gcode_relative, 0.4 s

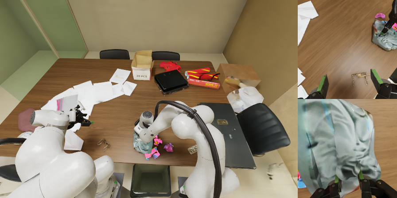R 399 96 81, 0 18 -98, -8 98 18, 36. L 372 456 373, 47 -39 -79, -63 -78 0, 88. Camera -91 -12 1187, 63 4 -77, 6 -100 -1

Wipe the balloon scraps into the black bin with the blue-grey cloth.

T1 G91 G1 X0.3 Y0.1 Z-0.4 A0.0 B0.0 C0.0 S0.2
